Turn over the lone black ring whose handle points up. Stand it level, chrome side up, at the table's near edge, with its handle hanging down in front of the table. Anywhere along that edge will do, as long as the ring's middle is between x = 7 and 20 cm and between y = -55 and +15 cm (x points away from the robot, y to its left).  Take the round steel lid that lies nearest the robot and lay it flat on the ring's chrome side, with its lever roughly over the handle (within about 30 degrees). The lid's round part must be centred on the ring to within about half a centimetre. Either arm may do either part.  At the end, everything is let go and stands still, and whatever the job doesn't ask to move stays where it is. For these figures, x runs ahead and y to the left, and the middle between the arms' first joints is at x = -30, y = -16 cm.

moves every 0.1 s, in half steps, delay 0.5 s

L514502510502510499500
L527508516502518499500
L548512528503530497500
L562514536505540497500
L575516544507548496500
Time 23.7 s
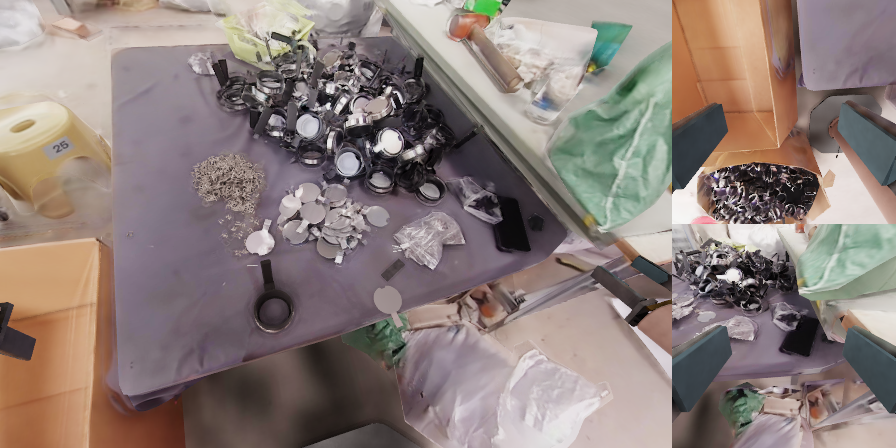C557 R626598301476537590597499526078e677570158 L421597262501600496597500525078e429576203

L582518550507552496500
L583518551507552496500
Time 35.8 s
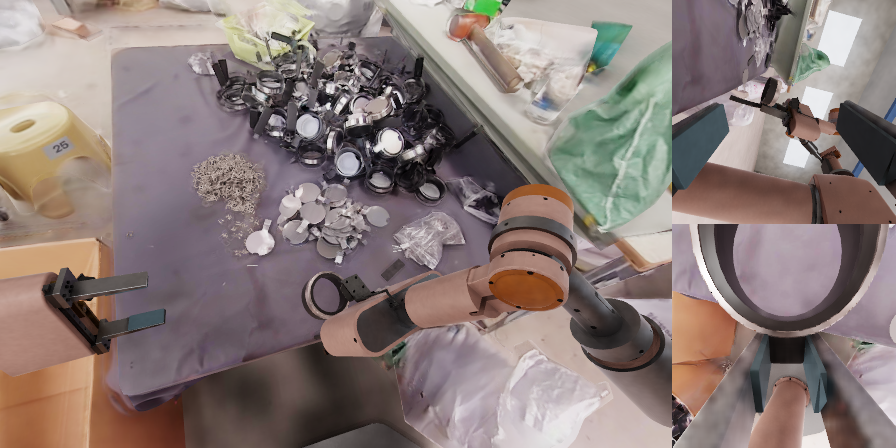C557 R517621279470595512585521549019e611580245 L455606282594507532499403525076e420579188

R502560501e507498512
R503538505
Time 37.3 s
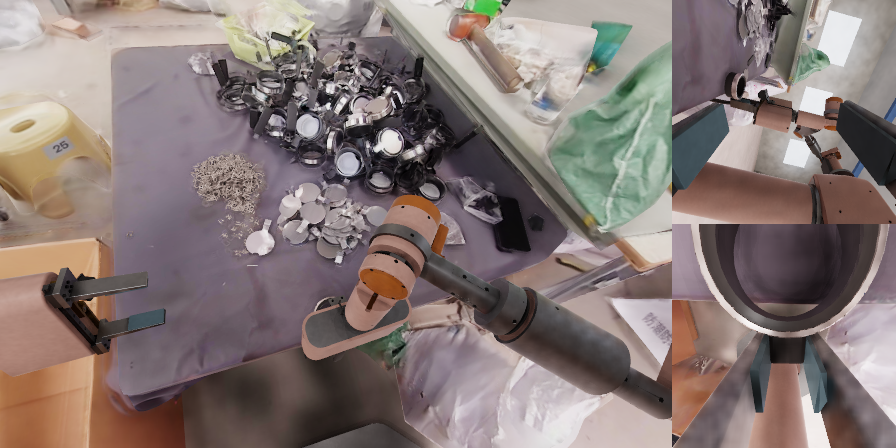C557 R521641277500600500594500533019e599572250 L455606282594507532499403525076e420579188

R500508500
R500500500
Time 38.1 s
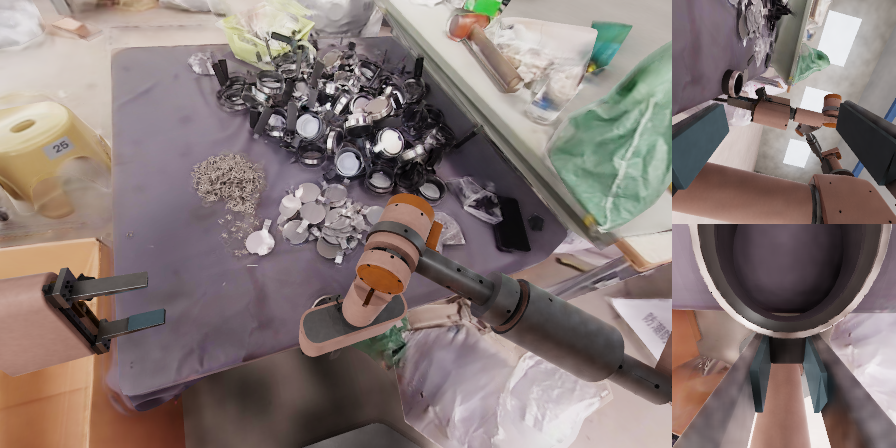C557 R520643278499600499594501533019e599570253 L455606282594507532499403525076e420579188

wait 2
R500500500500500500514
R500500500500500500511
R500500500
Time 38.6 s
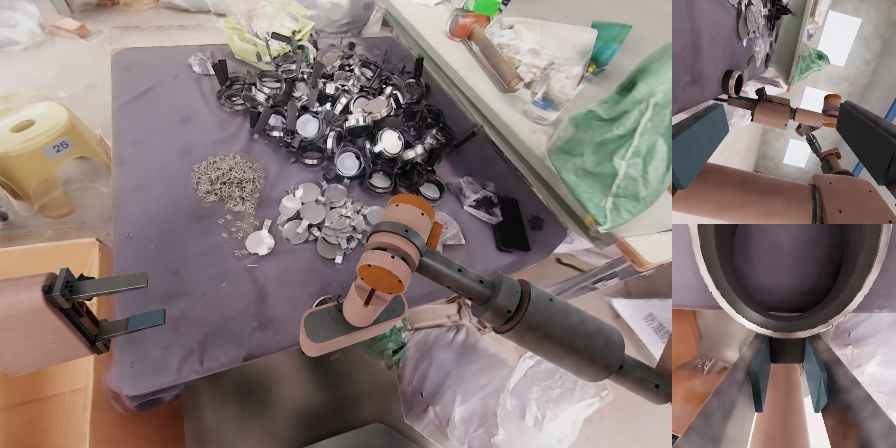C557 R520643278499600499594501533020e599570253 L455606282594507532499403525076e420579188

hold
hold
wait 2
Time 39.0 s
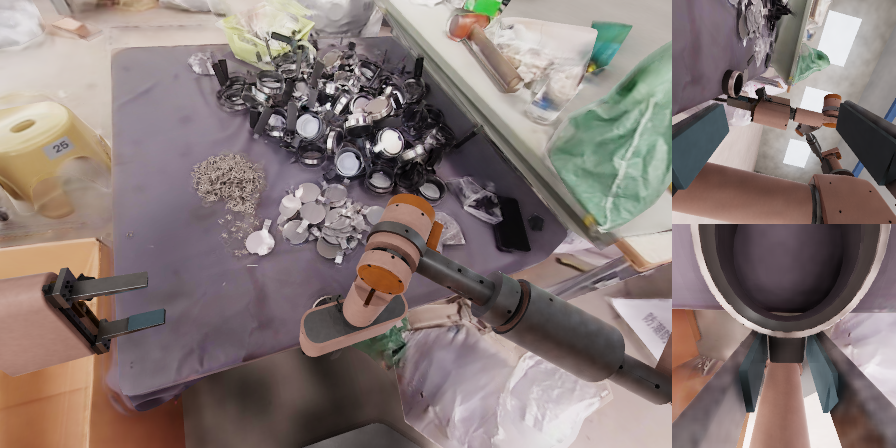C557 R520643278499600499594501533029e599570253 L455606282594507532499403525076e420579188

R500482500500500500508
R500462500500500500508
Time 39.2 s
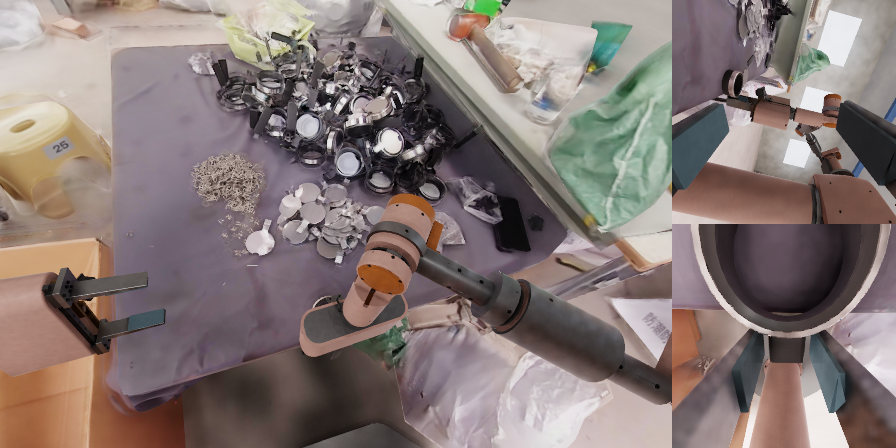C557 R520643278499600499594501533031e599570253 L455606282594507532499403525076e420579188

R513450514500500500517
R525444528500500500515
R550474551502500501513
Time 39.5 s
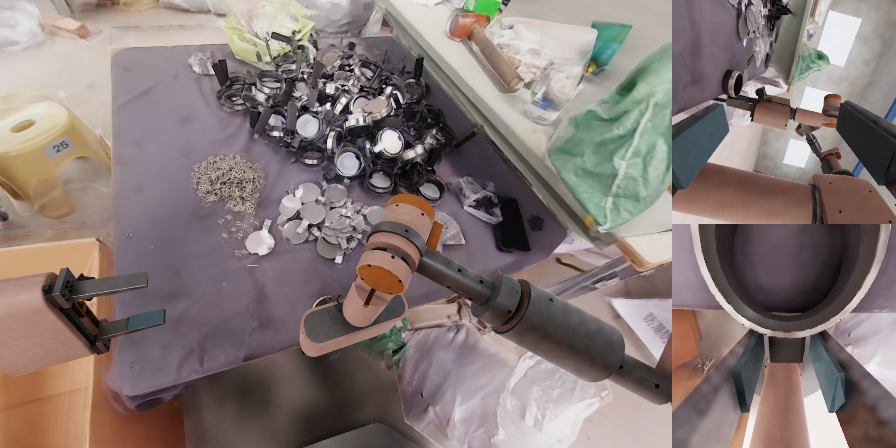C557 R520643278499600499594501533031e599570253 L455606282594507532499403525076e420579188

R572504570502498501509e568502546
R574514569500500500508e567500544
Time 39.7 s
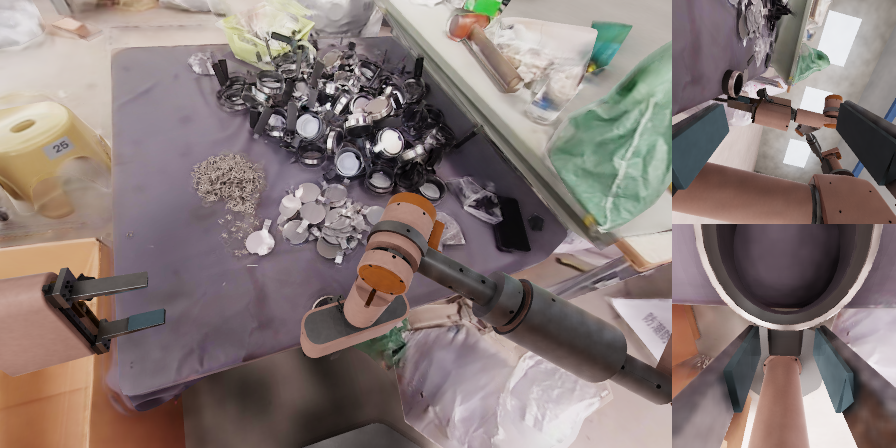C557 R521640277500600499594500533038e600570254 L455606282594507532499403525076e420579188

R568512563501500498507
R551508548502500501506
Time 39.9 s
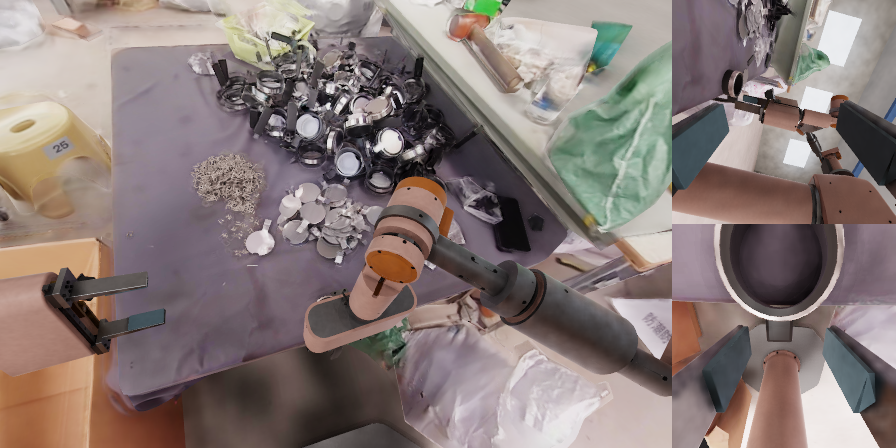C557 R522635279500600499594500533052e601570256 L455606282594507532499403525076e420579188

R538506536
R523504523
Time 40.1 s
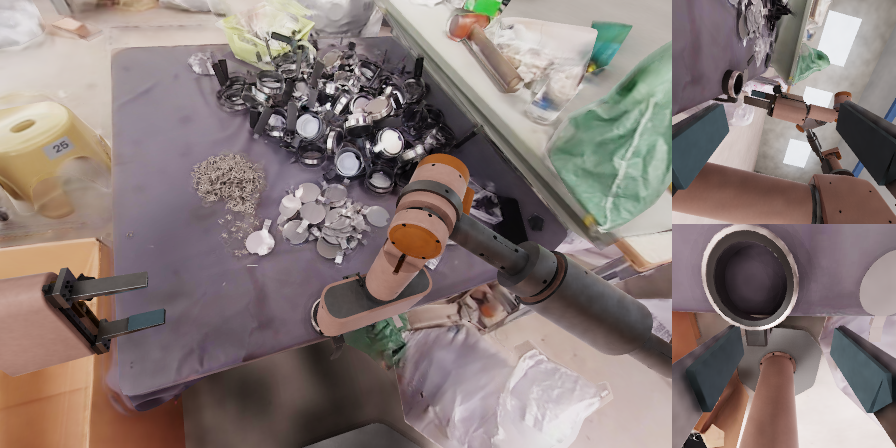C557 R528633285499600500594501534062e606570259 L455606282594507532499403525076e420579188

R515504513
R507502506
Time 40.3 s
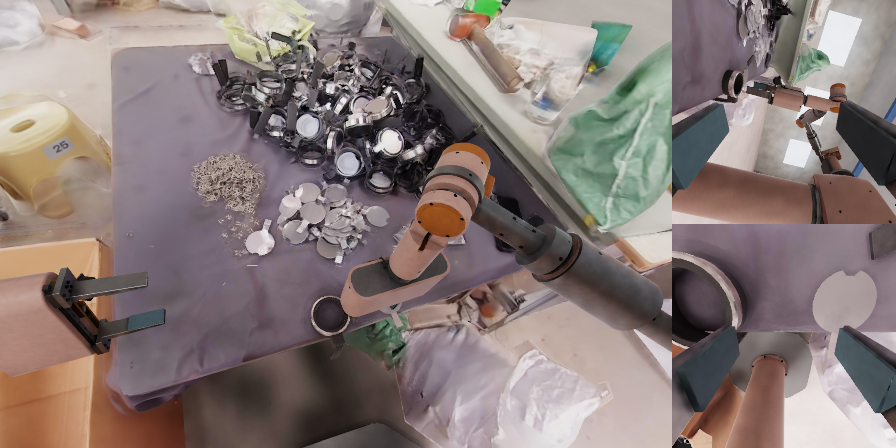C557 R536635292500600500594500534068e612570263 L455606282594507532499403525076e420579188

hold
hold
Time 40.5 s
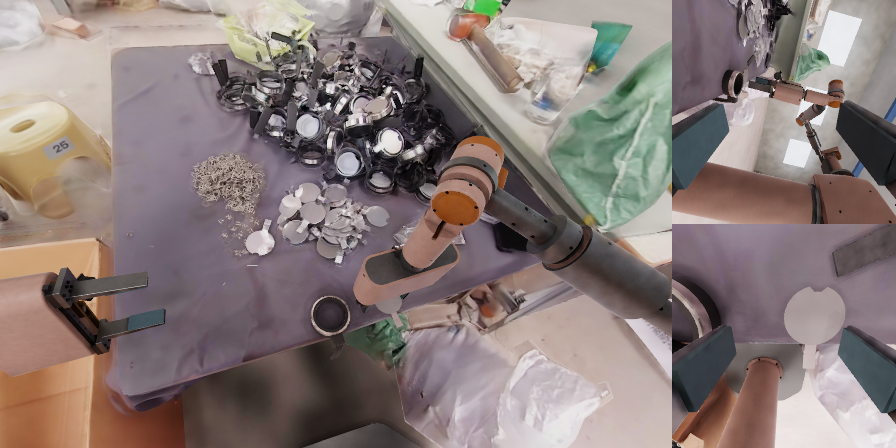C557 R542636297500600501594500534073e617570265 L455606282594507532499403525076e420579188

hold
R506514500499500498500
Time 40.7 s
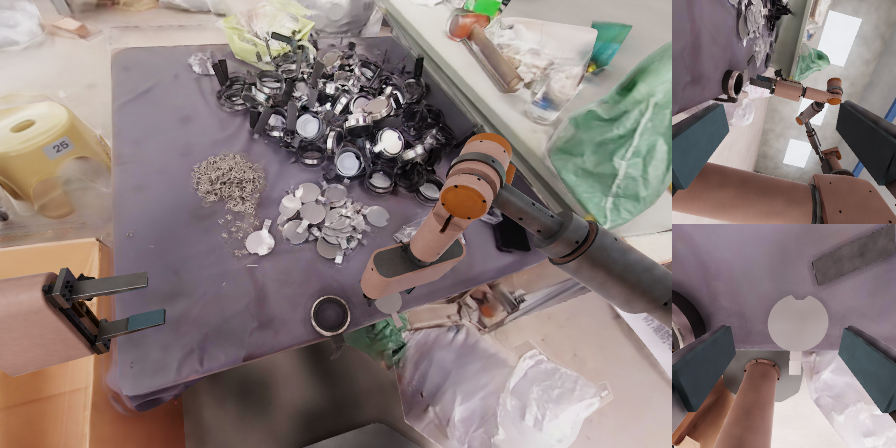C557 R543636299500600501594500534073e618570266 L455606282594507532499403525076e420579188

R515530500
R513534499
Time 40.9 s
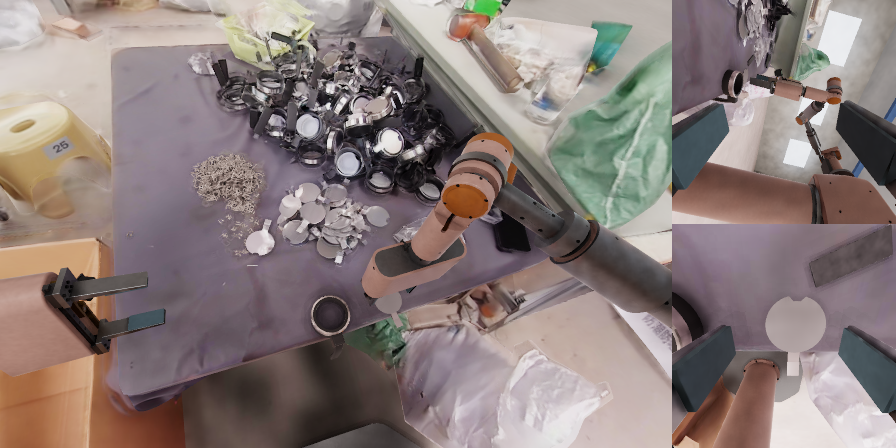C557 R543636299500600501594500534073e618570266 L455606282594507532499403525076e420579188

R508534500
R502526499
R500516500
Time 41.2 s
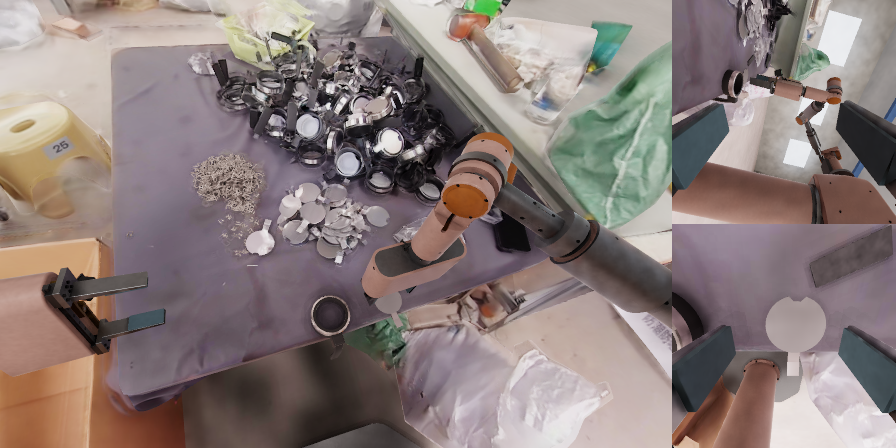C557 R544637299500600500594500534073e619571266 L455606282594507532499403525076e420579188

R500510500
R500506500
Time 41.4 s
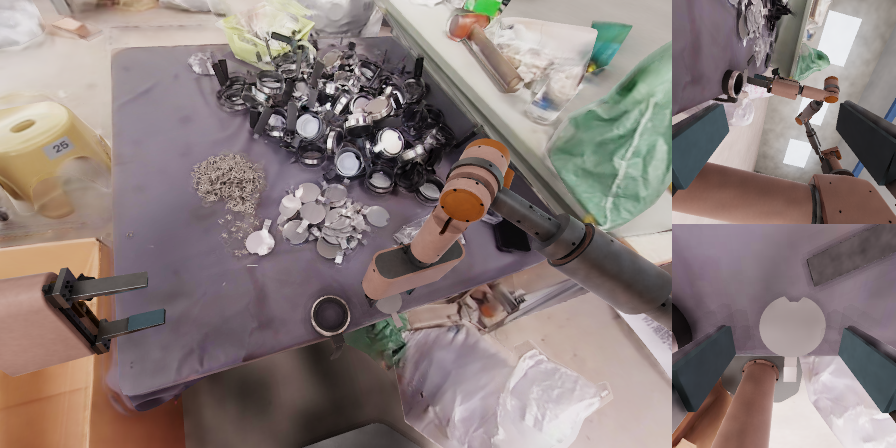C557 R545641299500600500594500534073e619571265 L455606282594507532499403525076e420579188

hold
hold
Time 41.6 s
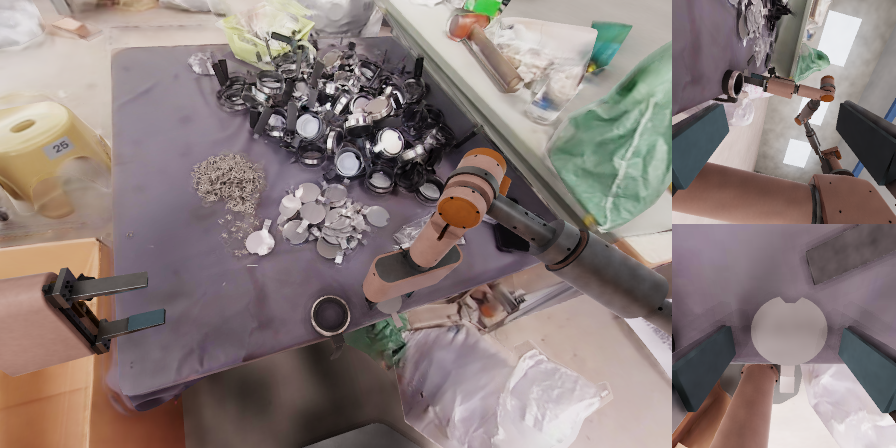C557 R545643299500600500594500534073e620572265 L455606282594507532499403525076e420579188

hold
hold
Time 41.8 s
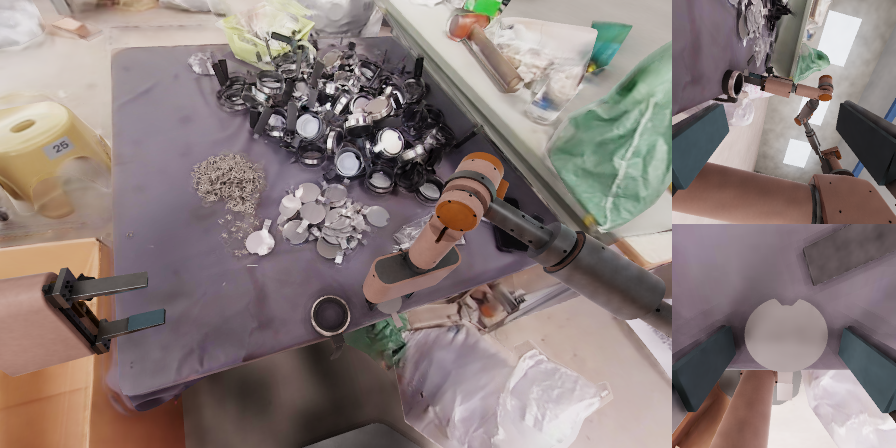C557 R546645299500600500594500534073e620572264 L455606282594507532499403525076e420579188

R500502500
R500502500502498501500
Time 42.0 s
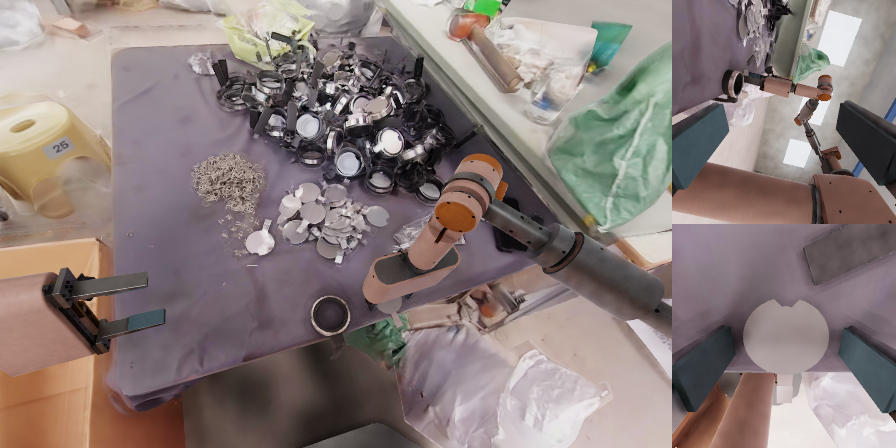C557 R546645299500600500594500534073e620572264 L455606282594507532499403525076e420579188

R500504500
R501504498
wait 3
